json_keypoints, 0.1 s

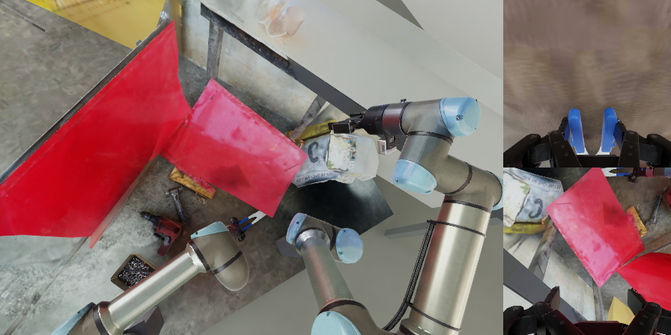R 377 -459 863, 48 1 -88, -1 100 1, 88. L 214 -204 19, 1 -53 -85, 100 4 -1, 59. Camera 228 62 1422, 20 -32 -93, -43 -88 21
{"right": {"points": [318.9, -459.8, 968.1, 376.9, -512.5, 862.5, 376.2, -404.9, 863.3]}, "left": {"points": [212.4, -140.6, 120.6, 253.5, -202.5, 18.5, 174.7, -205.3, 18.9]}}

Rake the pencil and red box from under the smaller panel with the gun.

{"left": {"points": [215.6, -153.6, 123.3, 236.0, -216.7, 21.4, 196.2, -217.2, 21.5]}}
